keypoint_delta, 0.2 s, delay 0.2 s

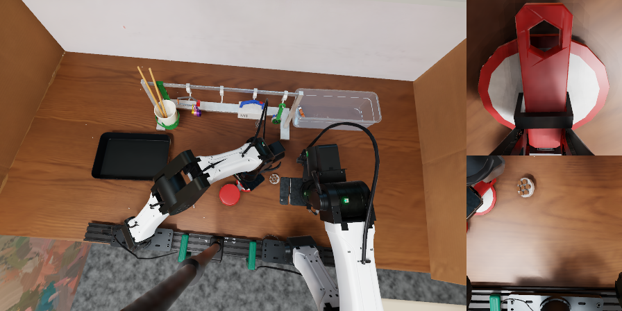R 194 634 129, 2 97 25, 100 0 -7, 94. L 49 842 202, -11 99 -10, 64 -1 -76, 22. Camera 871, 1 94 34, 100 -1 0

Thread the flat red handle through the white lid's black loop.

R500500500500500500500500500 L500501500480500520509498487
